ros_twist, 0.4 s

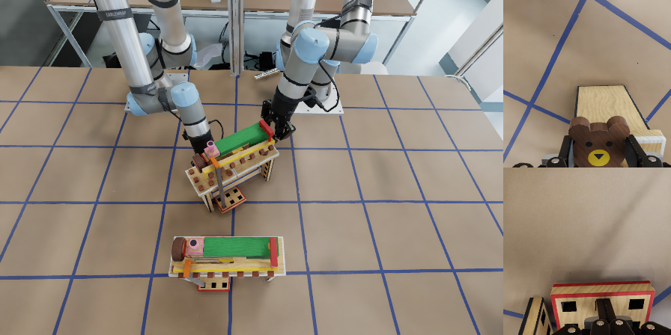R 453 -74 38, 41 23 -88, -51 86 -1, 0. L 392 118 192, 13 -22 -97, 86 51 0, 50. Camera 869 24 809, -50 5 -87, 2 100 4

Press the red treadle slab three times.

right_twist: {linear: {x: 0.001, y: 0.000, z: 0.036}, angular: {x: 0.00, y: 0.00, z: 0.00}}
right_gripper: {position: 0.000}
left_twist: {linear: {x: 0.000, y: 0.000, z: 0.000}, angular: {x: 0.00, y: 0.00, z: 0.00}}
left_gripper: {position: 0.009}
